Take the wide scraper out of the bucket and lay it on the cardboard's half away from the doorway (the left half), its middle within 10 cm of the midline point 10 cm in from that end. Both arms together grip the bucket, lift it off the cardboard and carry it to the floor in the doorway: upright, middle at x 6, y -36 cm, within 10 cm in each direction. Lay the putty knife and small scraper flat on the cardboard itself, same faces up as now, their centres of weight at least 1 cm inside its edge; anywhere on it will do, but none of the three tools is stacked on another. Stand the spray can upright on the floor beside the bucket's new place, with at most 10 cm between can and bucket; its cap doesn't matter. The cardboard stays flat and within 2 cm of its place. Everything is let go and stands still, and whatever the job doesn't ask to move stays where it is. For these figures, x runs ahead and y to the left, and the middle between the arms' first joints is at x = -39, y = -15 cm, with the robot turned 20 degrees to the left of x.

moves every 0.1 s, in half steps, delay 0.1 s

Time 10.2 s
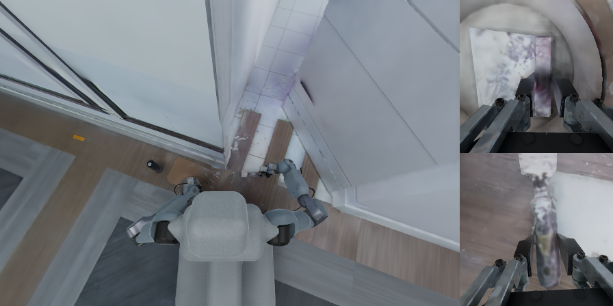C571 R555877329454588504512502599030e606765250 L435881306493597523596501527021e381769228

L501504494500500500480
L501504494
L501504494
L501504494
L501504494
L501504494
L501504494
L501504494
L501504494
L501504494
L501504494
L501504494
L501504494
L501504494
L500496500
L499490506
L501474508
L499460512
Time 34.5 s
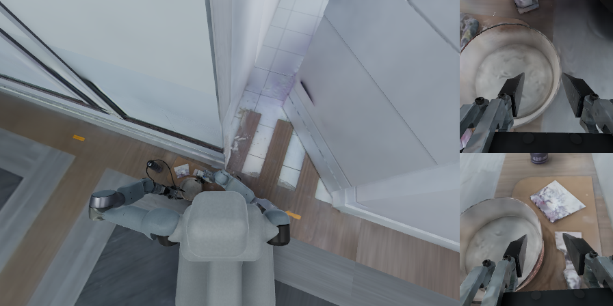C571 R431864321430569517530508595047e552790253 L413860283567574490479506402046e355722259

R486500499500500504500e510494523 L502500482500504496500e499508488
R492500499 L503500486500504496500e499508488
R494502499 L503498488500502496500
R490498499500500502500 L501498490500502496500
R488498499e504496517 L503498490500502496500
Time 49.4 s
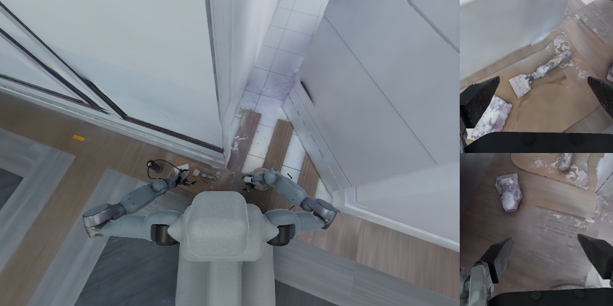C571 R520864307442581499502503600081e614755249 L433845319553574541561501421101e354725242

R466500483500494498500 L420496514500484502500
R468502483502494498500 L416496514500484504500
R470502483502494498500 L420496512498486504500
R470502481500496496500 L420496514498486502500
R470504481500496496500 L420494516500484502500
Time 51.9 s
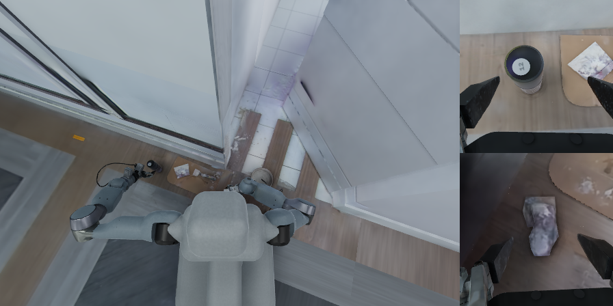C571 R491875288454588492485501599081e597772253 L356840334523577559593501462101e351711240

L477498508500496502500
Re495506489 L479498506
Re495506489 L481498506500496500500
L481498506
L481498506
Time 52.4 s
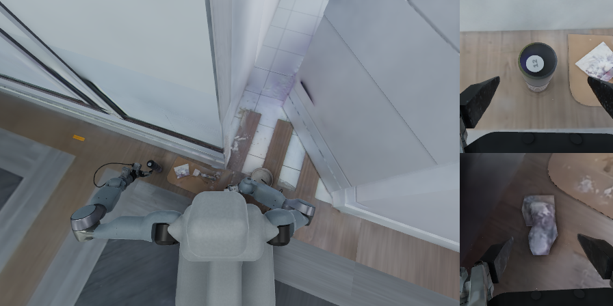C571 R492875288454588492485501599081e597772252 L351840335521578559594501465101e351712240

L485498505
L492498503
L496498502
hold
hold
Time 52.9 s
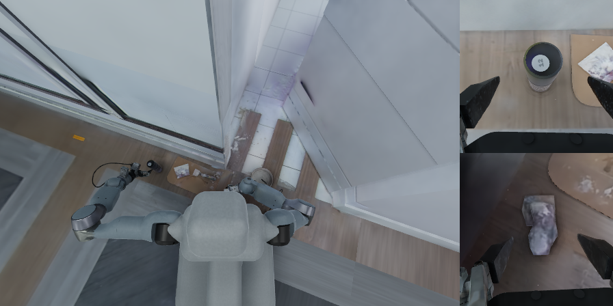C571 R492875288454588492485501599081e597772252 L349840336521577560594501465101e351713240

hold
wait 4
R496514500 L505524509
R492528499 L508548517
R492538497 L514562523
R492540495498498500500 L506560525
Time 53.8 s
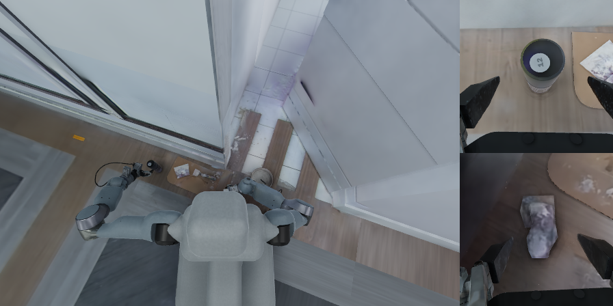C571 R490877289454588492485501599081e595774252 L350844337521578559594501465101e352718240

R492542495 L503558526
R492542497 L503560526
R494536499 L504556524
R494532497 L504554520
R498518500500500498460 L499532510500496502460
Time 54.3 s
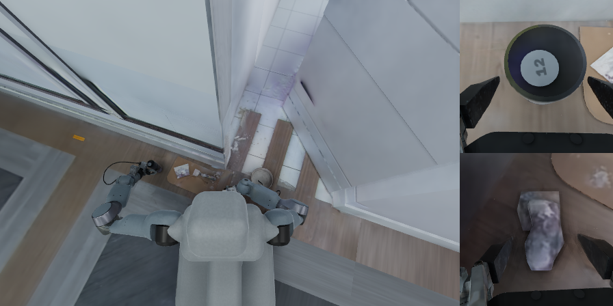C571 R488887288454588491484502599081e590777253 L353861344521577560594501465101e357736245

R500508498500500498460 L498510504500498502460
R500502500500500500460 L496500500500500500460
R500500500500500500460 L500500498500500500460
R502500500500500500460 L498500498500500500460
R502500500500500500460 L500500500500500500460
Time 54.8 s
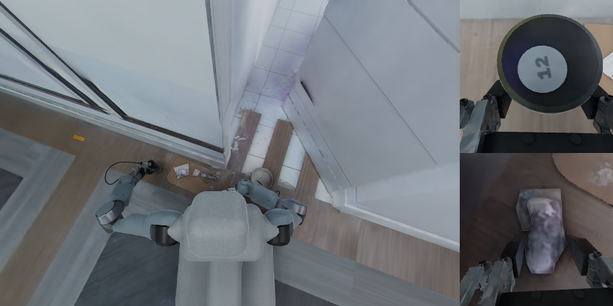C571 R487889287454588491484502599052e589778253 L353864345520577560594501466063e359739246

R500500500500500500460 L500500498500500500460
R500480500 L500476500
R502458500 L500454500
R496434502 L500428504
R492424503 L503418508
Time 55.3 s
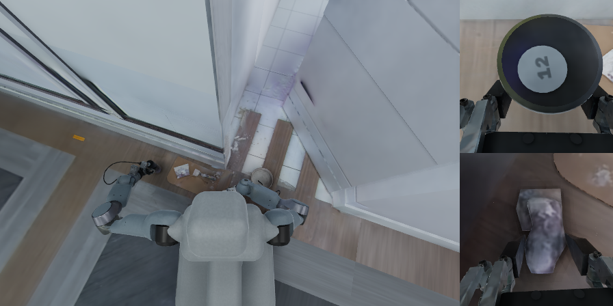C571 R489884287455589490484503599052e591777253 L352859343520578559594501466063e357735244

R491448505e511494489 L507446509
R494478503e501500490 L509480509e497494490
R496496500 L510498503e503508492
R496496498 L504496504
R496496500 L501494508
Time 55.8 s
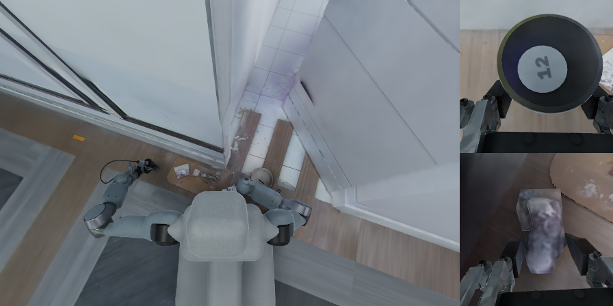C571 R488877288454589491484502599052e593775252 L353851343520578559594501466063e354728242

R496496500 L501494506
L502496504
L500498504
L500498502
hold
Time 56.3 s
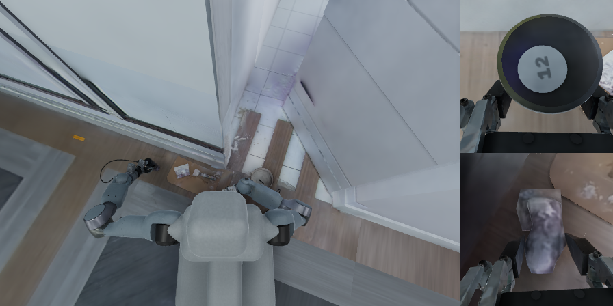C571 R488876288454588491484502599052e593775252 L353850344520578560594501466063e354728242

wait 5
R475500510500502500490 L526496499
R452498519500506500490 L555492495500502500490
R437498526502508500490 L579492492
R441502528502508498490 L582492488500506498490
R441504528500508500490 L582494486498506498490
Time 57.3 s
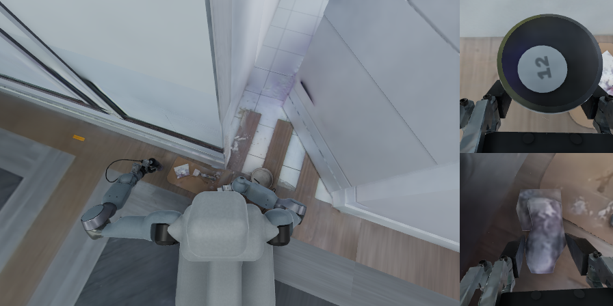C571 R478876291453588493488502599052e586779254 L363848344520577560594502465063e354725241

R439504530500508500490 L578494484
R443508531500510498490e436528500 L580494484498506498490
R441508530500510498490e432528495 L580496482498506500490
R442514522498510500490 L578498482498506500490
R445520525500508500490 L580496480498506498490
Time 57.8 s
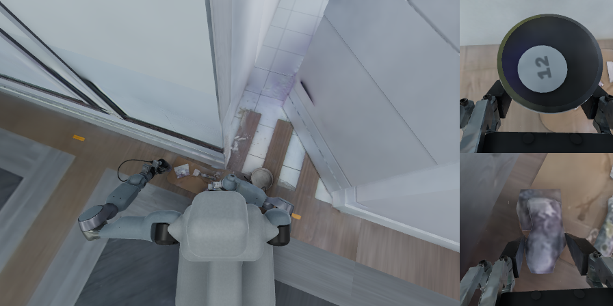C571 R462876298453588497496501600052e571785256 L381846341523577559593502462063e353721240

R451532525500508498490 L577498477500506500490
R455540526500508498490 L577498477
R474552516 L579500476498506500490
R493558509 L581498476498506498490
R508540505498500496519 L579500476498506498490e503518488
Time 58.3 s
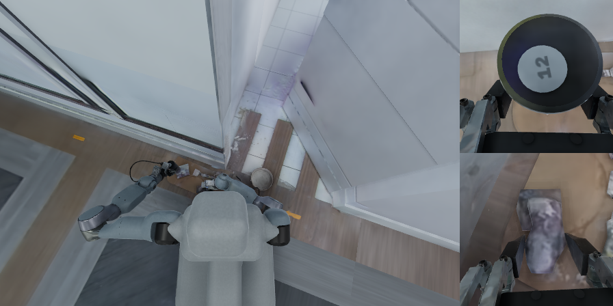C571 R450884302452588499500501600052e559788257 L398845338524577559591503459063e353721239

R506516503498500498519 L581500474498506498490e505522486
R508478503500500500517 L579498478
R514452497500500500506 L578496480500506500490
R533446495 L579498476500506500490
R545452490 L579498474498506498490
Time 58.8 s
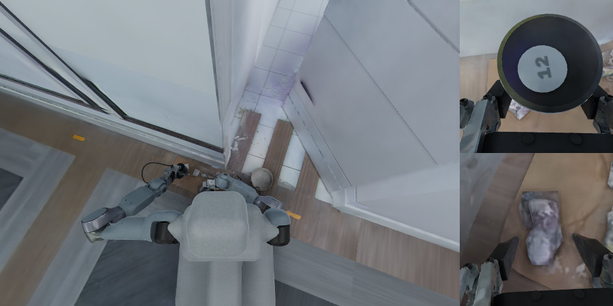C571 R453882302453588498501502600069e561788257 L416845333526577558590503456063e354726237

R559466488 L579500470498506498490
R560468486 L577500471500506498490
R562472486 L579502470498506498490
R566476486e550488461 L578504467498506500490
R566478486e547486456 L577500471
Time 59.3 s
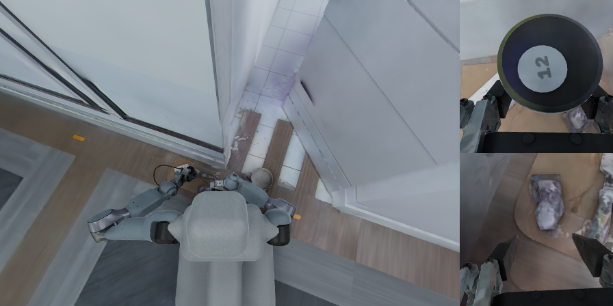C571 R467874299453588499500502600069e575785253 L432845327529577557588502453063e356732237

R566478484 L579498474500506498490
R566480486 L579498472498506498490
R566482486 L577498473498506498490e524550484
R566484484 L581498478500506498490e528554483
R568484485e542474458 L578498480500504498490
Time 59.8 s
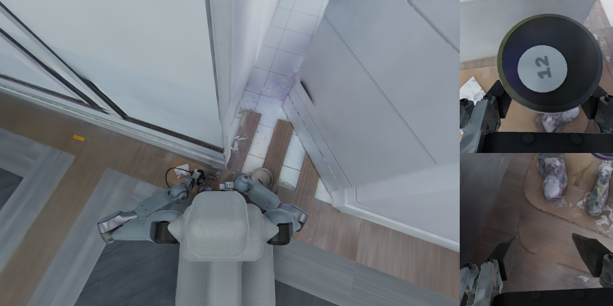C571 R485869295453588499501502600069e589779244 L451845320531578555586502448063e361744235

R568484485e541474456 L576498479500506498490
R568484485 L580498480500506498490
R570486487 L580498486500506500490
R570486487 L582496486
R570486487 L581496492500506498490
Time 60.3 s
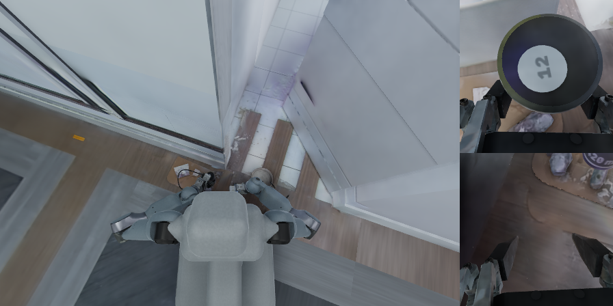C571 R502865292453588498500502600069e600771236 L469845317533578554584502446063e369756234

R570486487 L581496492500506498490e538544524
R568486487 L579498498e539544532
R570486487e537456471 L579500498500506500490
R570486487e535452471 L580500502500508500490
R570486485 L574502507
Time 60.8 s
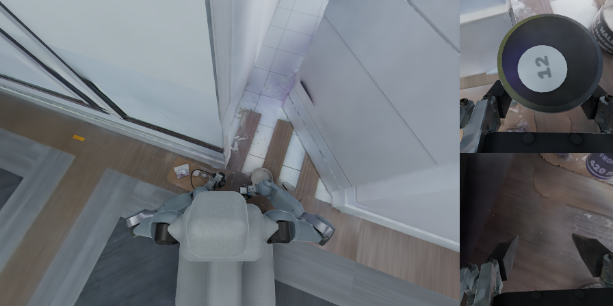C571 R517861289452588499500502600069e610760230 L486844316535577553582502443063e378767239

R570486487 L573500513500504500490
R572486487 L575500515500506500490e544528559
R572486487 L572502519e541522570
R572488485 L572504523502506500490
R570488485 L574510519500506500490
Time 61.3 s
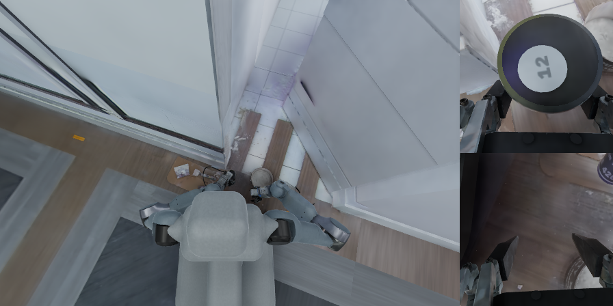C571 R536857285452588499500502600069e620745227 L505845320537577552580502440063e391777250

R570488485 L570516519
R545494492 L566528519500506500490e548510563
R520502496 L561536516e541502570
R504504498 L533526513
R504502500 L522530506
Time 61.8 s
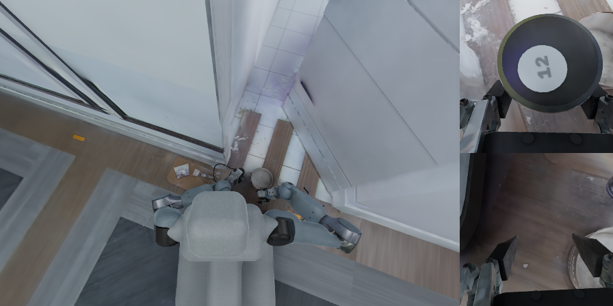C571 R546855282453588498500502600069e625734226 L520849325539577550578501438063e403781261

R504502502 L518538502500504502490e513494533
R504502502 L518540500e514492540
R504502500 L514526503
L508522501
L506520497
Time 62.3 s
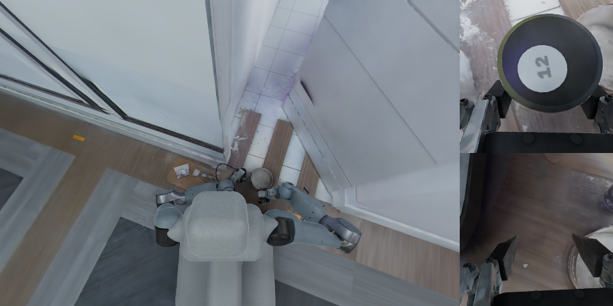C571 R546855282453588499500502600069e625734226 L524857326539578550577502437063e406780268

L504518496e502492522
L504516496e501490526
L504514498
L502516498
L504516496
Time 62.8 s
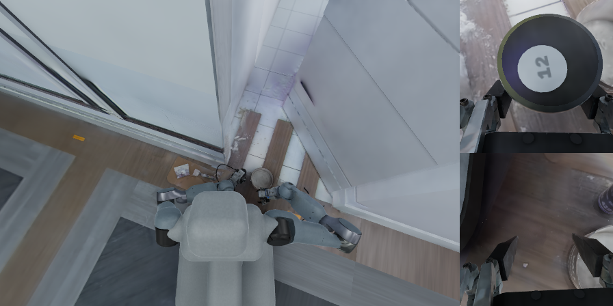C571 R546855282453588499500502600069e625734226 L524862326539578550577502437063e407779271

L506510497
L504504496500502500527e501494514
L506500497500502498527e501494514
L504500498500502500525
L501504494500502502508
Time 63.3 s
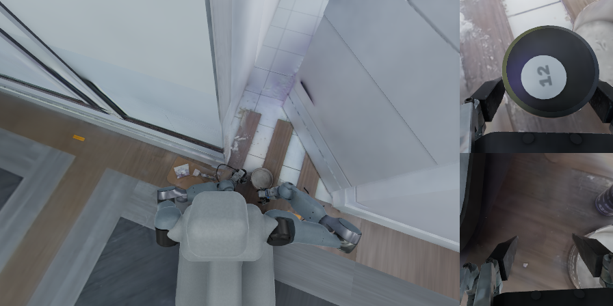C571 R546855282453588499500502600069e625734226 L525863327540577550577501437082e408779272

L499504492
L501502494
hold
hold
hold
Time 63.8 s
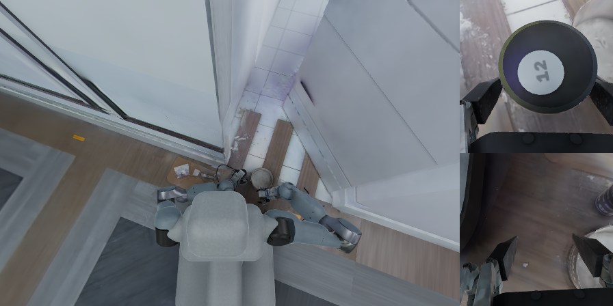C571 R546855282453588499500502600069e625734226 L524863326539577550577502436090e407778272

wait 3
L495472493
L487446485
L482418478
L480406474
L484404474e459476508
L486412477e464472517
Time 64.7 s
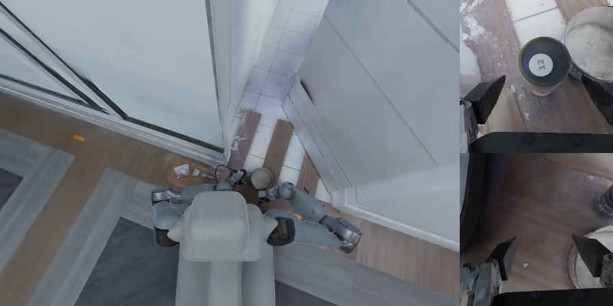C571 R546855282453588499500502600069e625734226 L520850322538578550577503436090e401776271

L493448489
L501482494
L498500496
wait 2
L496502500
hold
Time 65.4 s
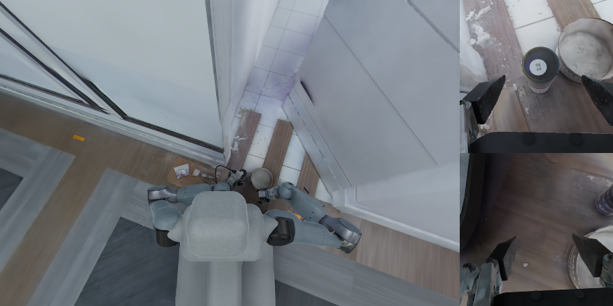C571 R546855282453588499500502600069e625734226 L519839319540577550577502436090e397773273

hold
hold
hold
hold
hold
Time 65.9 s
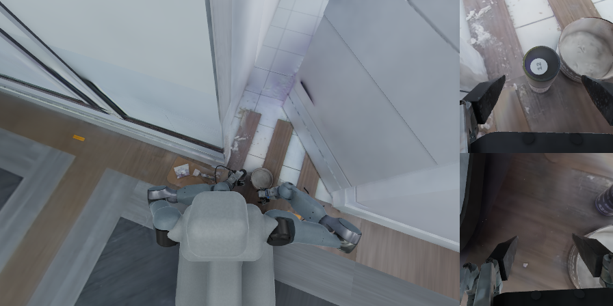C571 R546855282453588499500502600069e625734226 L519839319539577550577502436090e397773273

hold
hold
hold
hold
hold
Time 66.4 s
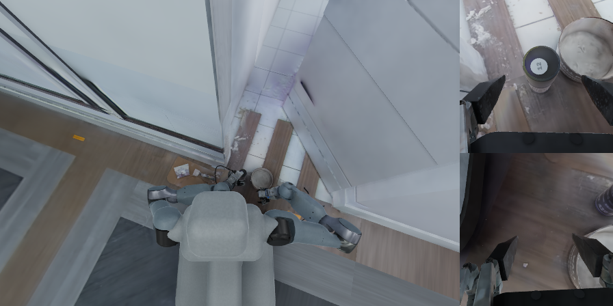C571 R546855282453588499500502600069e625734226 L519839319539577550577502436090e397773273

hold
hold
hold
hold
hold
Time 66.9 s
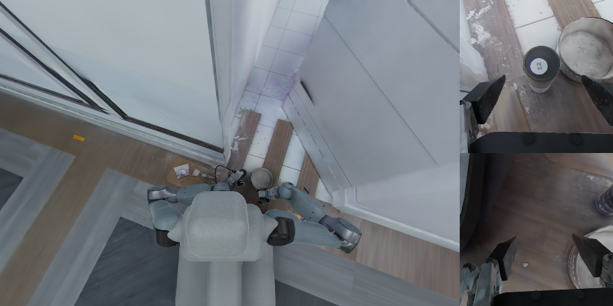C571 R546855282453588499500502600069e625734226 L519839319539577550577502436090e397773273

done
